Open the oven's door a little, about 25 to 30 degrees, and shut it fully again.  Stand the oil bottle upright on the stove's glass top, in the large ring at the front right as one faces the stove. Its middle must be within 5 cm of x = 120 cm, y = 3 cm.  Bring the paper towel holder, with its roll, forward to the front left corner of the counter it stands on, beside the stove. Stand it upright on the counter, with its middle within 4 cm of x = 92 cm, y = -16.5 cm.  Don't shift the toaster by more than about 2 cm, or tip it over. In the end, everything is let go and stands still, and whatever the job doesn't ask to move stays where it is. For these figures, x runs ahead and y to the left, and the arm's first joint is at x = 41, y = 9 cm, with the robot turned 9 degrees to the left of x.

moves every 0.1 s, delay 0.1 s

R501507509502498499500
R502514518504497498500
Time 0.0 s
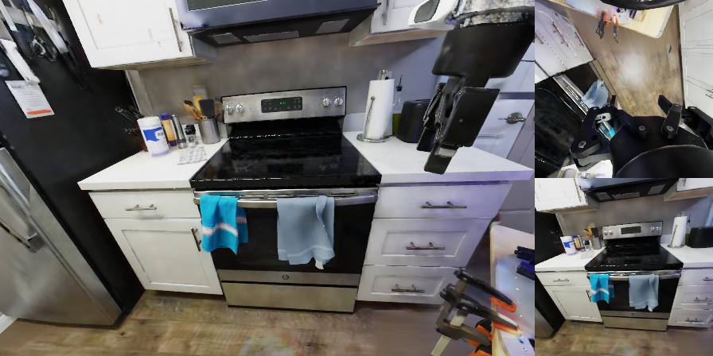C527 R554534324490599504451499413088e674456283

R503522530507494497493
R504529539509492497493
R505532543510492496494
R505533544510491496494
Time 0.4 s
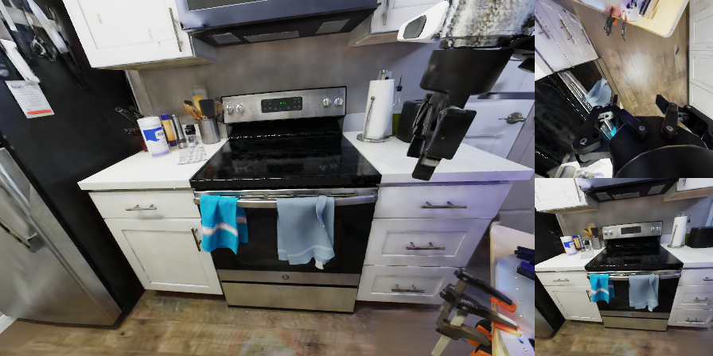C527 R555539330493599510455505411081e672455284

R505532544510491496494
R505532545510490496494
R504524535508492497500
R504524535508492497495
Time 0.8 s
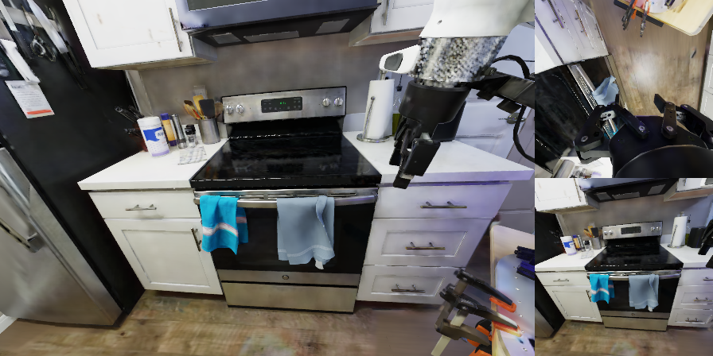C527 R556550343497598519463516409074e665453286

R504525536509492497495
R505528541510491497500
R505524533508492497500
R505525533508492497494
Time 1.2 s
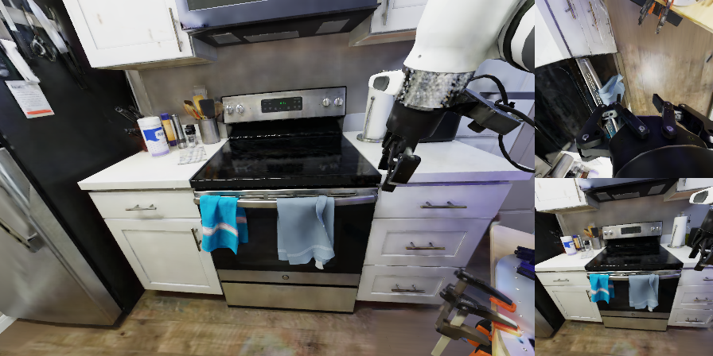C527 R557556352498597526469524408069e661452288

R504526535509491496494
R504528539510491496500
R504524531508492497500
R503525531508492497495
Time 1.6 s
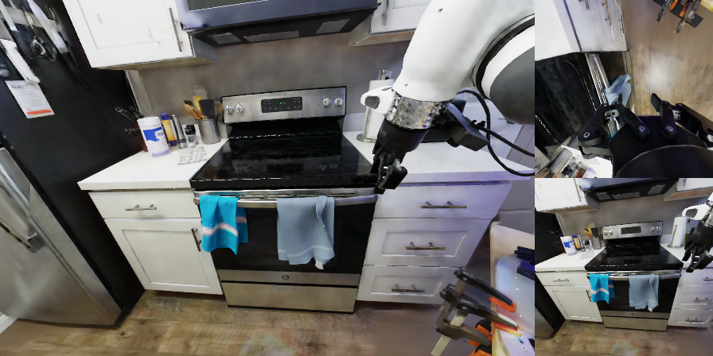C527 R558564363499594534477533408063e653450292

R503526533509492496495
R503529537510492496500
R503524529507494498500
R502526529507495498495
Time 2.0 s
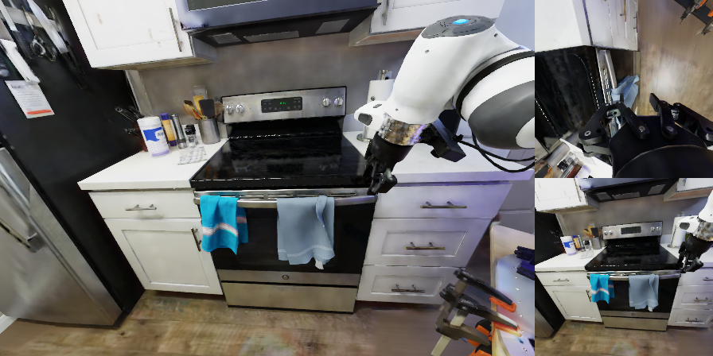C527 R559570372500591541486541410058e647449295

R501527531508494498495
R501529536509494498500
R498524528506495499500
R496525529505496499495
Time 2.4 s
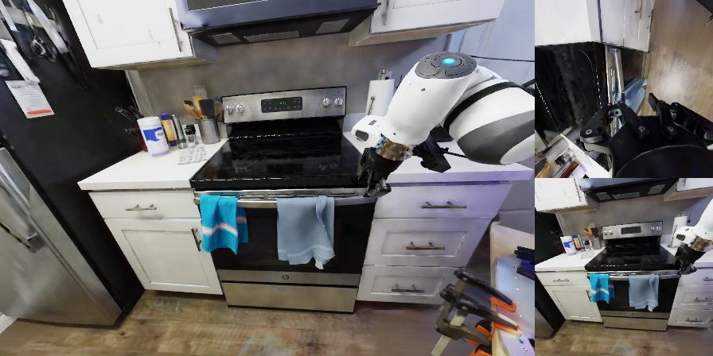C527 R562578381501587549494549413053e640449303

R494526532505496499495
R494530536506495499500
R493526529504496500500
R492530528502498501500
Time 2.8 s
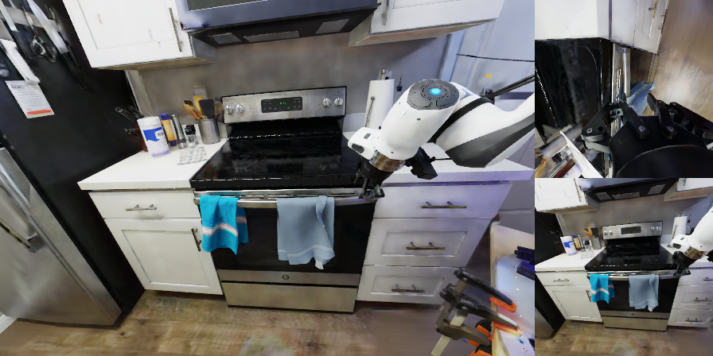C527 R563586391501583555501555417048e633451315

R492532529502499502500
R493535533503499501500
R495529528
R496531528
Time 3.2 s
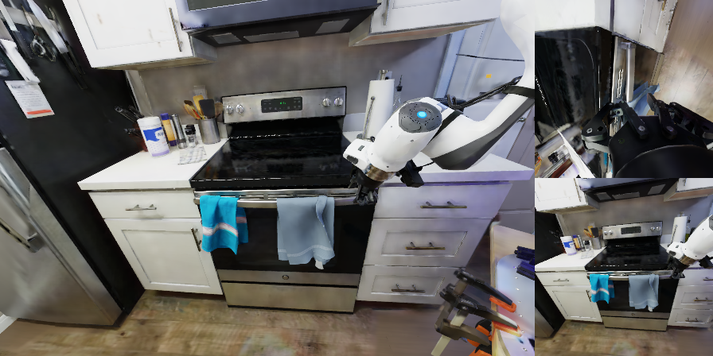C527 R562594397499582557503557418048e629454326

R495528526
R496526525
R497524523
R498517518
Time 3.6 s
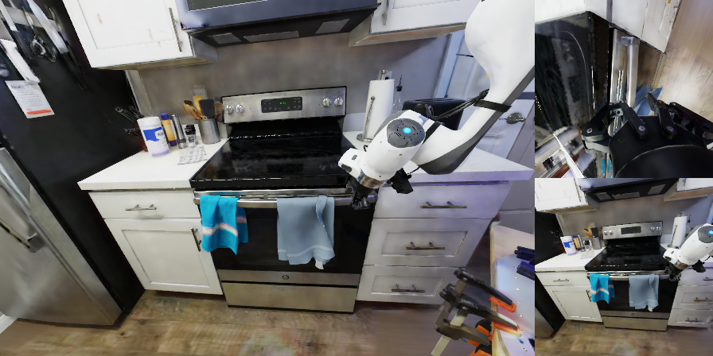C527 R561603403499583556503556418048e625459337

R498514516
R499511515
R499509514
R500508513
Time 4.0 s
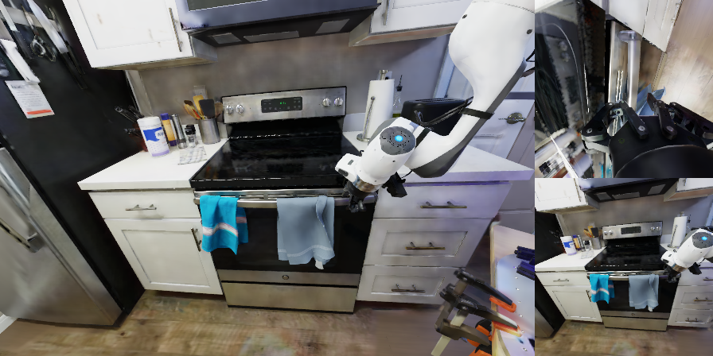C527 R561607406499583556503556417048e624462342

R500508513
R500508513
R501508512
R501506511
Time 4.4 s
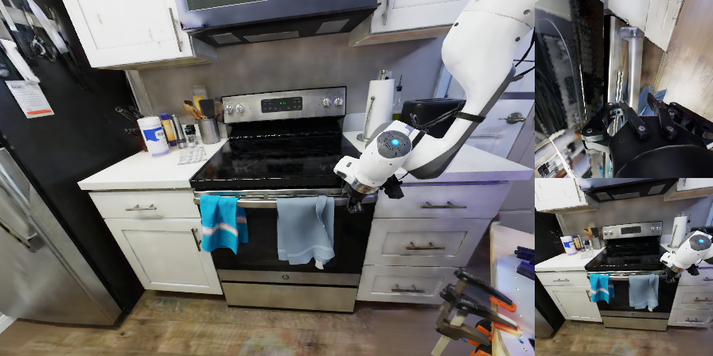C527 R561609407499583556503556417048e623463344

R501504509
R501501508
R501500507
R501499506
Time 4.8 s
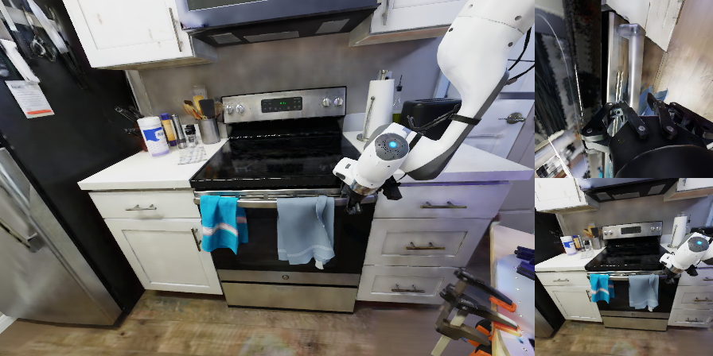C527 R560611408499583556503556417048e622465346

R502499506
R501499505
R501499503
hold
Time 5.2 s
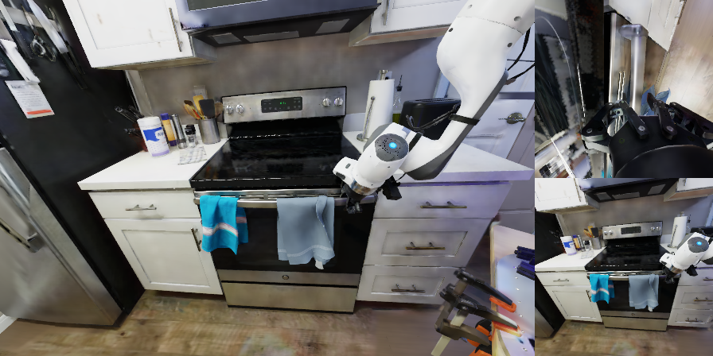C527 R561610410499582557502557418048e622465346

hold
hold
hold
R500500500500500500460
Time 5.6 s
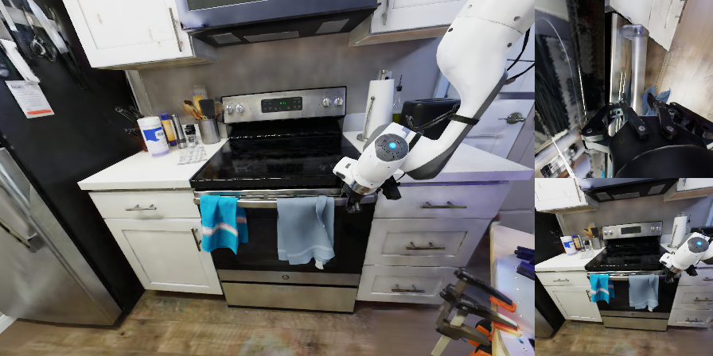C527 R561610410499582558502558418048e622465346

R500500500500500500460
R500500500500500500460
R500500500500500500465
R500501499499500500474
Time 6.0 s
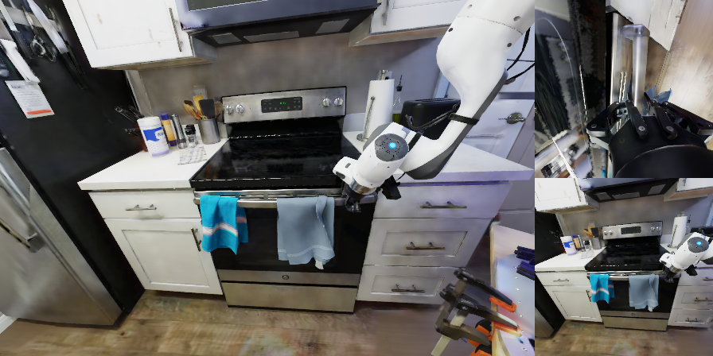C527 R561610410499582558502558418027e622465346

R500501499499500500474
R500501499499500500474
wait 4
R500502492500500500490
R499502485
R498504473502500500490
R497505461504500500490
R495508448505499500490
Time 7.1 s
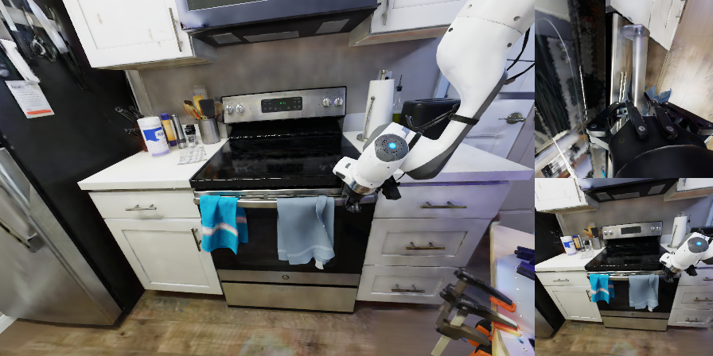C527 R561610410500580559501559420027e622465346

R494510434505499499490
R493514419503498499490
R493514422501497500490
R493514430498496501490
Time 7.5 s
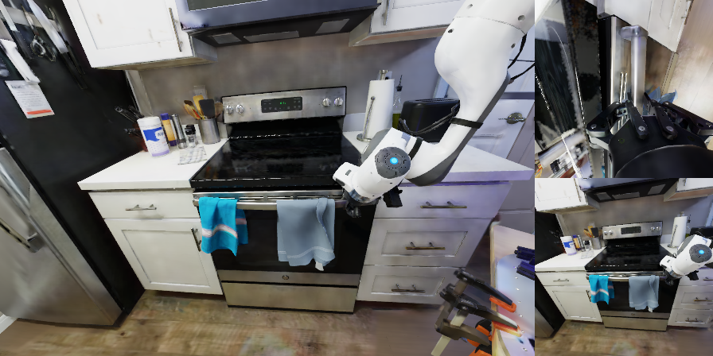C527 R560610406503575566500566425028e619465344

R493516426497495501490
R493516431496495501490
R493519422497495501490
R493518427496495501490
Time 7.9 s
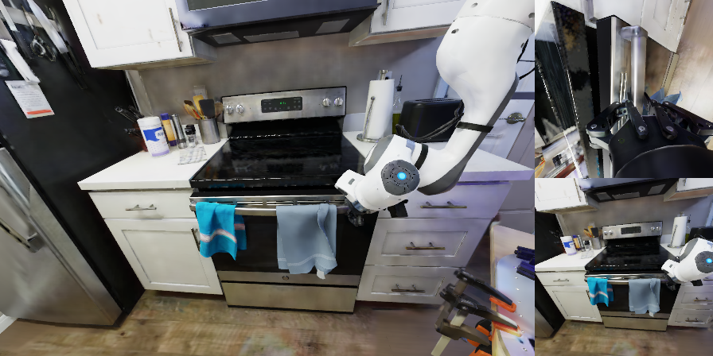C527 R560611399504572569500569428028e617464342

R492522420497495501490
R493520429496495501490
R494519434496496501490
R494523430496496501490
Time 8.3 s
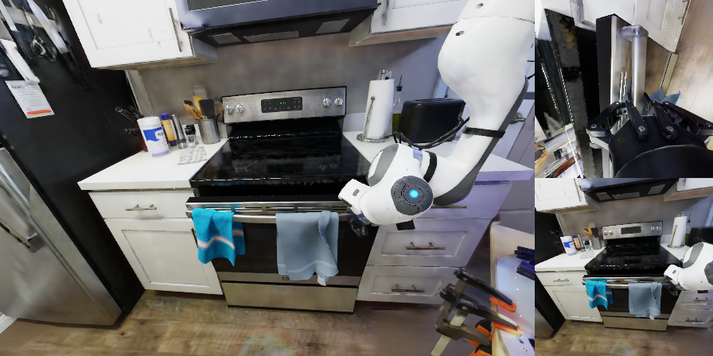C527 R559613390503570571501571430028e614465339

R493526424498497501490
R494525430497497501490
R494524434496497501490
R494527431495498500490
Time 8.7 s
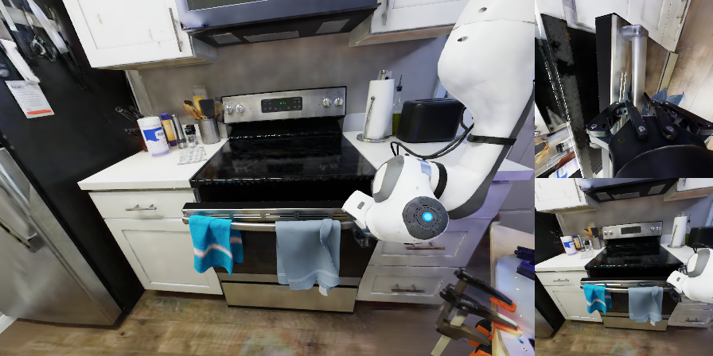C527 R558615381502567574502574433027e610466338

R494530427497498500490
R494528435496498500490
R495527440495498500490
R495530438496498500490
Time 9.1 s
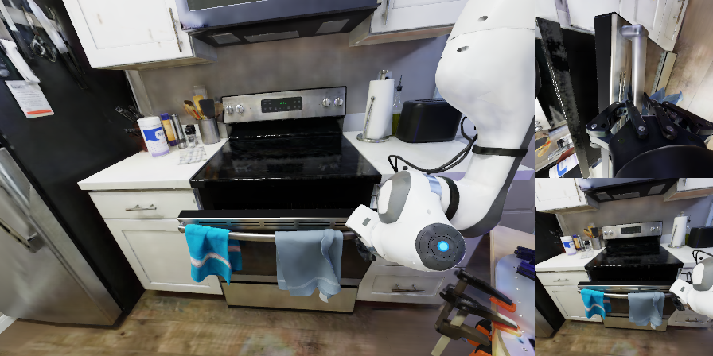C527 R557618374502565576502576435027e606468337

R495532435497498500490
R494536431498499500490
R494540428498499500490
R495535438497499500490
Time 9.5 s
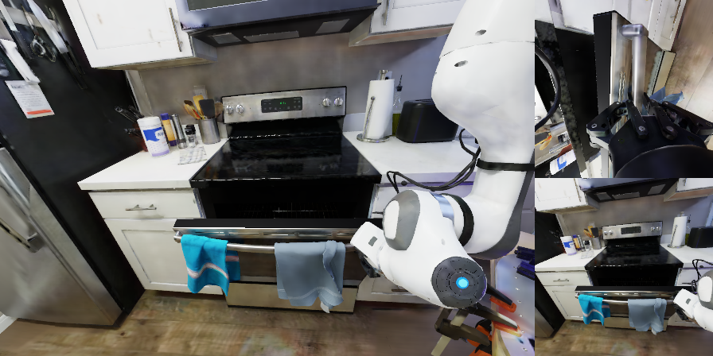C527 R556622365501562578503578438026e600472335

R496530450495499500490
R497529455496500499490
R498527460497501499490
R498524466
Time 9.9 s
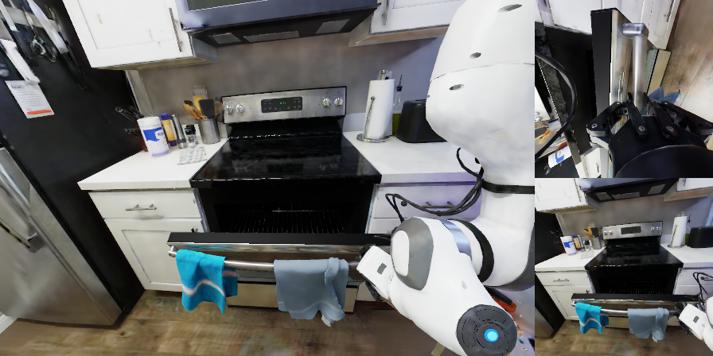C527 R555627354500561579504579439025e593478333

R498524465
R498524466497501499490
R499522470497501499490
R499520474497501499490
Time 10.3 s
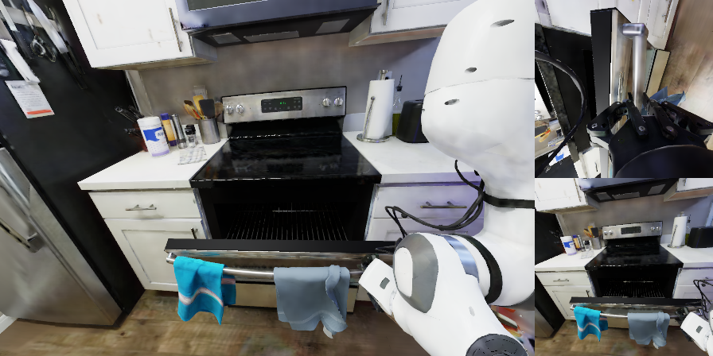C527 R555630350500560580504580440025e590481332

R499518477497501499490
R501510488495501499490
R502504498494501500490
R502503499494501500490
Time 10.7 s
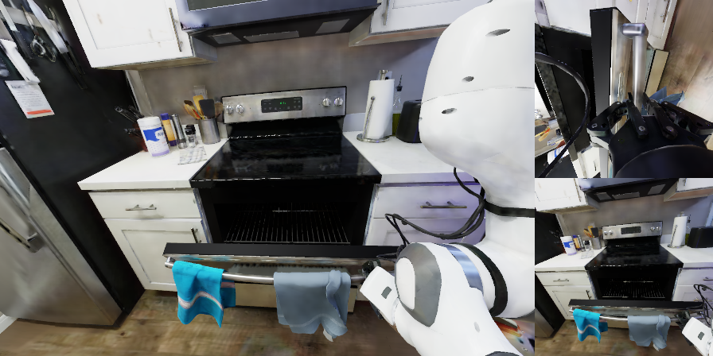C527 R554631347500560580504580440025e588483332

R502503499495501500490
R502503499495500499490
R502503499496500499490
R502503499496500499490
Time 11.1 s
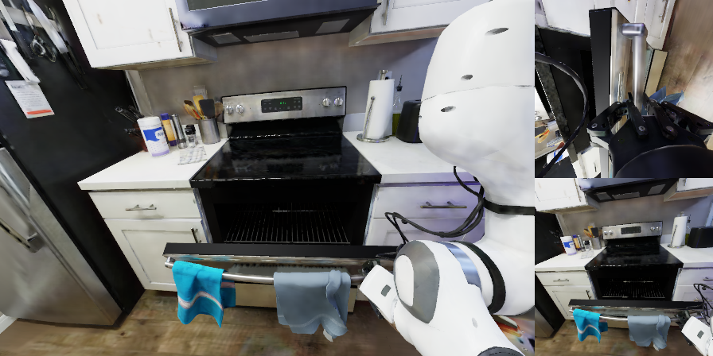C527 R554631347501561579503579439025e589482333

R502503499496500499490
R502503499496500499490
R502503499496500499490
R502503499496500499490
R502503499496500499490
R502503499496500499490
R502503499496500499490
R502503499496500499490
R502498506495500499490
R503494512494500499490
R504486526492500499490
R506478541492499499490
R507471554493499499490
R508464566496498500490
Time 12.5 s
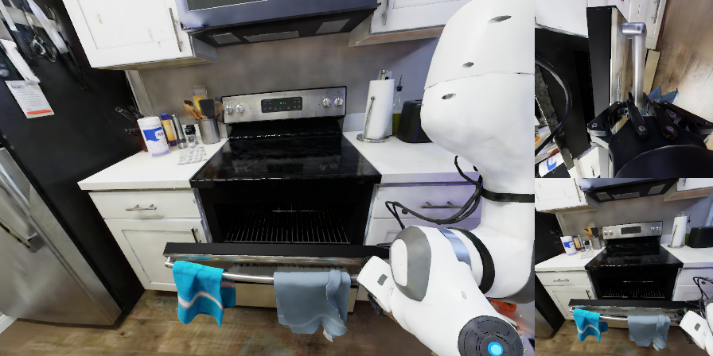C527 R554631348501568573502573432024e593478334

R508466562
R507470555503498499490
R508471558503499499490
R508471561501499499490
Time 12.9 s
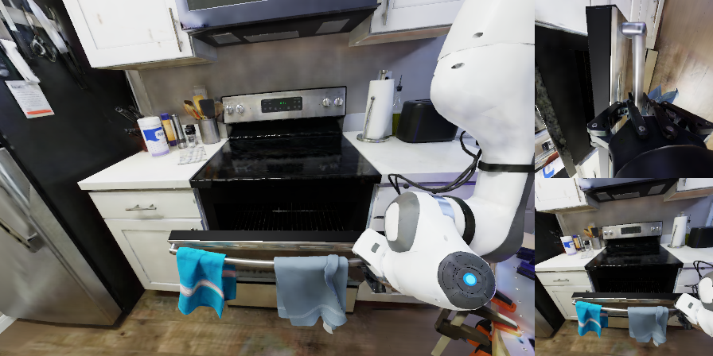C527 R555625358500573569501569427024e602471337

R507474556
R508473563501499499490
R509472568501498499490
R508476559
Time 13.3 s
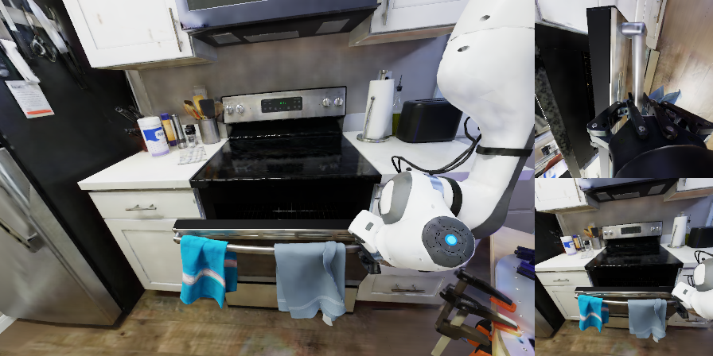C527 R556621368500575566501566425024e608467337

R508477562500498499490
R508479562499499498490
R507483552
R507484553499499499490
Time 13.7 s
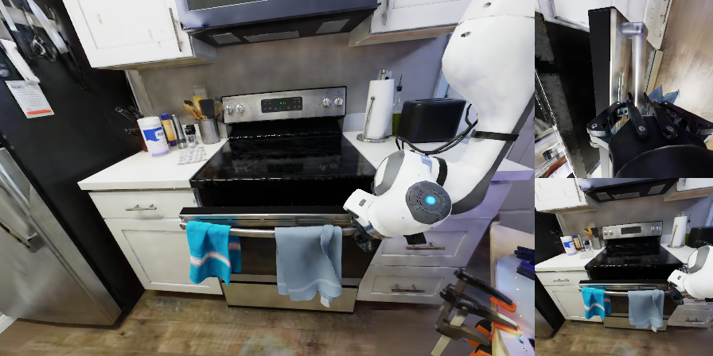C527 R558616382500577563500563423025e614464338

R507486553498498499490
R506489543498498499490
R506490541497498499490
R505492537497498499490
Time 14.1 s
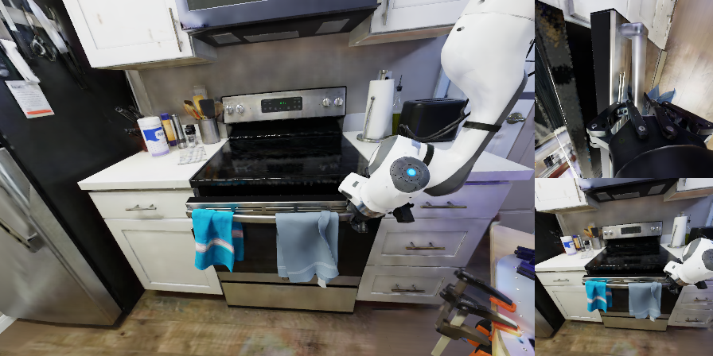C527 R559613395500579561500561421026e618463341

R505494532497498499490
R504495526498498499490
R504496521498498499490
R503497516498498498490
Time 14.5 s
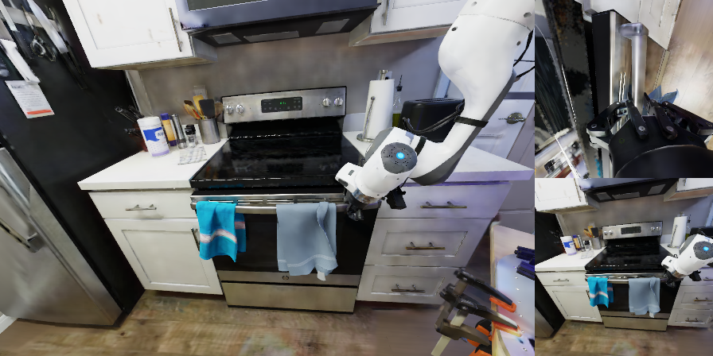C527 R560611404499580559500559420027e620464343

R503498512498498498490
R502498509498498498490
R502499508498498498490
R502499507498498498490
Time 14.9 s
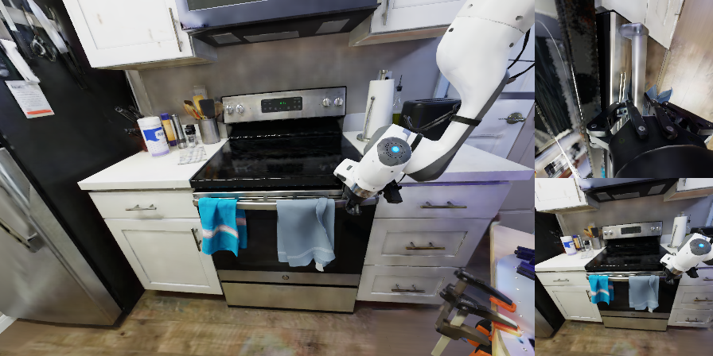C527 R560611408499581559500559419027e621465345

R502499506498498498490
R502499505498498498490
R502499502498498498490
hold
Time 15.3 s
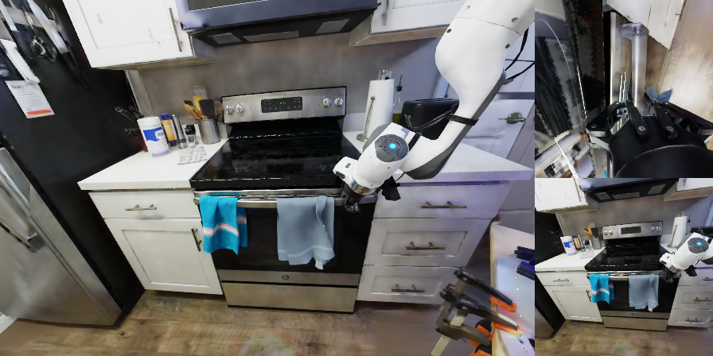C527 R560610410499582558500558418027e621465346

hold
hold
hold
hold
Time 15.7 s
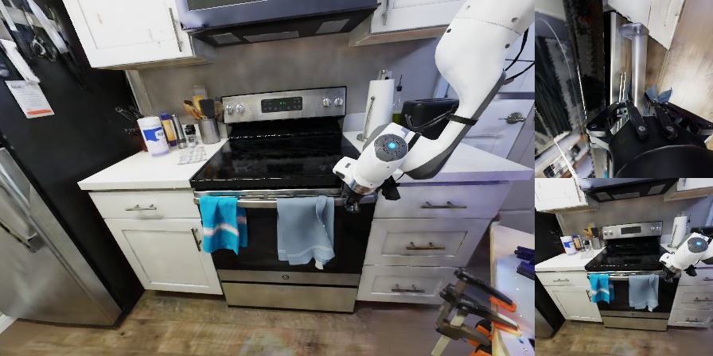C527 R560611410499582557500557418027e621465346

hold
hold
hold
hold
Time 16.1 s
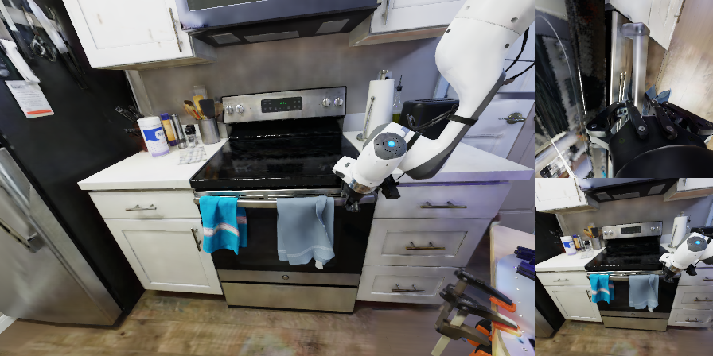C527 R560611410499583556501556417027e621465346

hold
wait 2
R501499499501500499520
R501499498501500500521
R501499498501500500520
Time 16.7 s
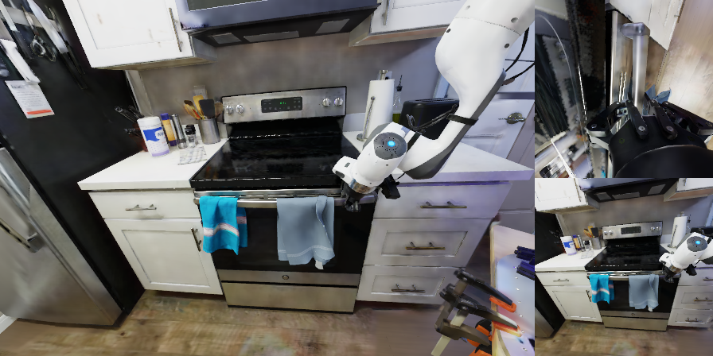C527 R561611411499583556502556417030e621465346

R500499497501501501513
R498499495
R497499494
R497499494
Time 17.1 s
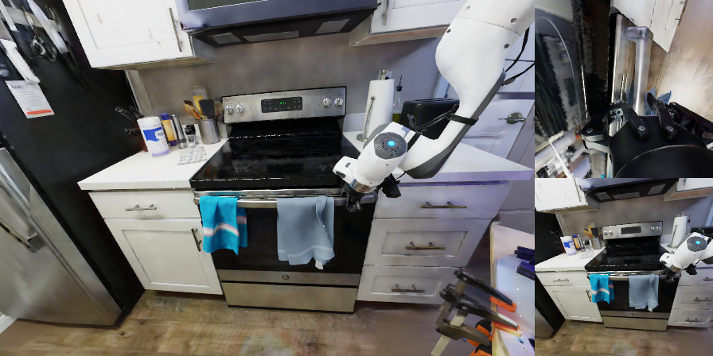C527 R562611411500583556503556417047e622465346

R497499494
R497499495
R497498496
R499498498
R500498500
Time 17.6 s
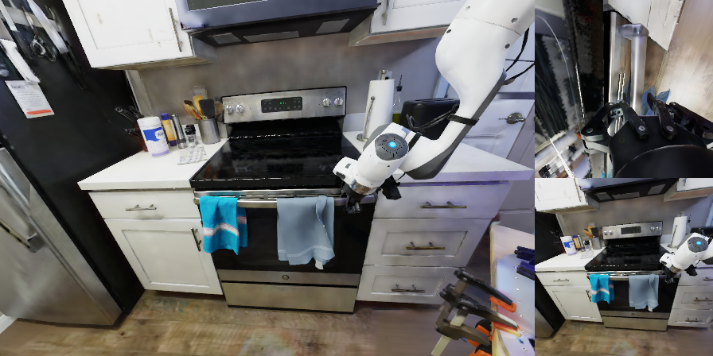C527 R560611410499583556502556417047e621465346

R501498501
R501498501
R501498501
hold
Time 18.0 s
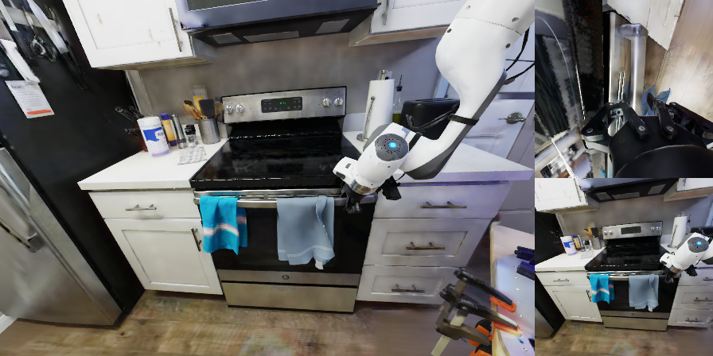C527 R561611410499582557501557418047e621465346

hold
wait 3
R500490493
R500479485
R501464475
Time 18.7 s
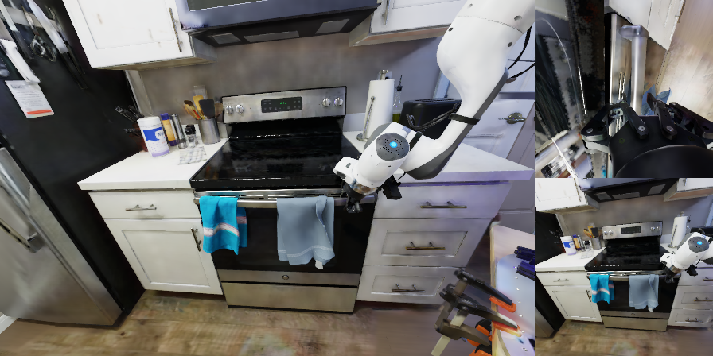C527 R561609409498582557501557418047e622463343

R502452468
R506440471499502501500
R510432477499504503500
R515429495499509508504
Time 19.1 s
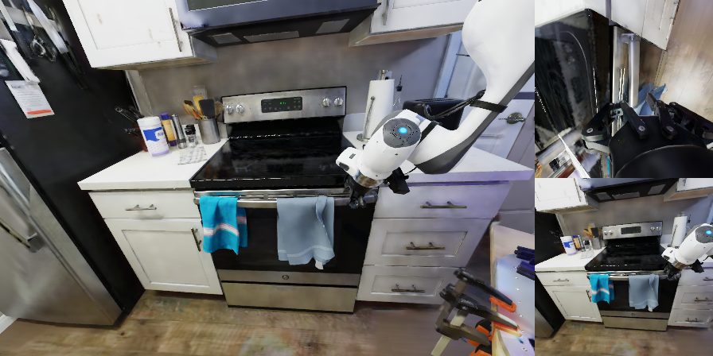C527 R560596402500582557497557418047e627456331

R519428511499513513500
R521431523499516516507
R522434531499517518500
R521437535499517518506
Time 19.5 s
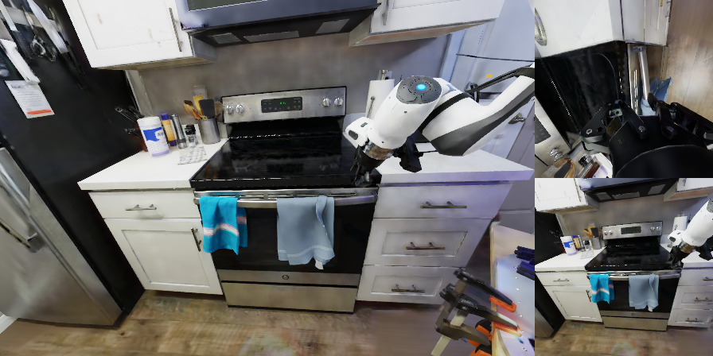C527 R565578405500581558479557421053e635451317

R520439536499516519500
R521442538499516520505
R523443540500515521500
R527445542502515521505
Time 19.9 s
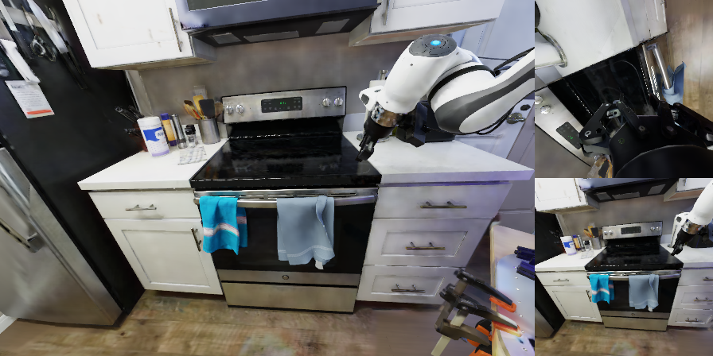C527 R572560416498581559453551428059e641449307

R530447544503514521500
R534450547505514521505
R536452549506513522500
R540454552507513522505
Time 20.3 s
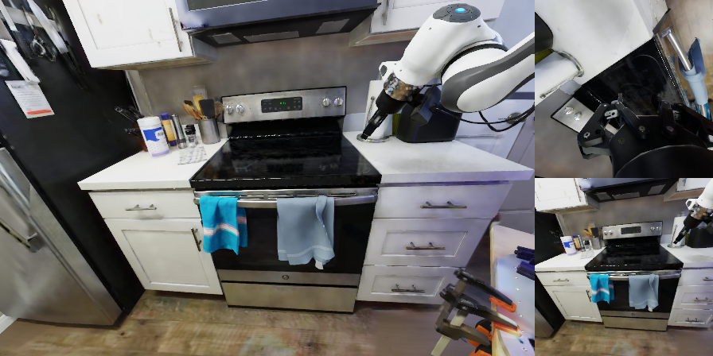C527 R582546427492578562431541440064e646449302

R542457553507513522500
R544458555508513522500
R546459558509513522500
R547459561511512521500
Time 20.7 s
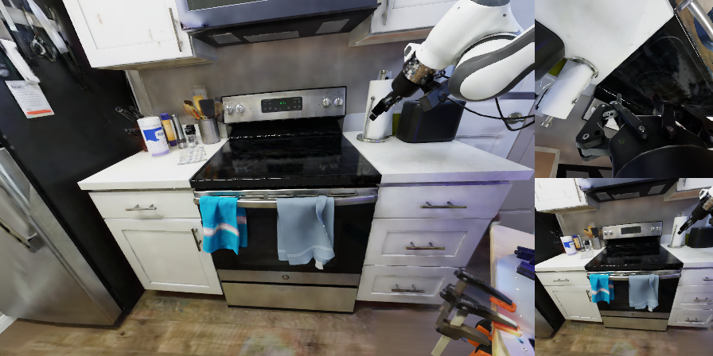C527 R596533441485571569414525456068e650449302

R547460565511512519500
R546463569512512517506
R545465573512512515506
R544466577513511513505
